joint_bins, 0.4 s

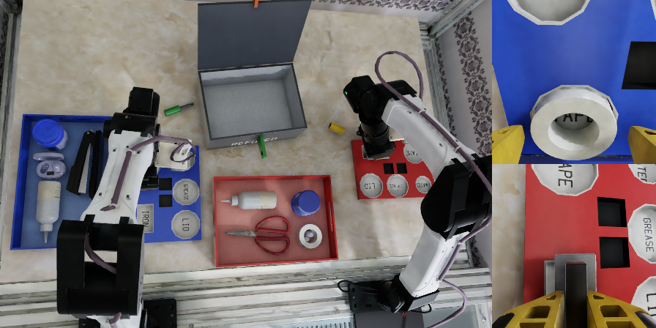R joints 11 130 99 -79 29 103, 362 -318 42, -20 -55 -81, -97 2 23, 13. L joints -4 108 73 -55 0 83, 332 271 33, -2 1 -100, -100 -3 2, 70. Camera 153 202 860, 20 -19 -96, -5 -98 19

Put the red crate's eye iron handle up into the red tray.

130 134 140 122 127 129 0 128 128 128 128 128 128 192
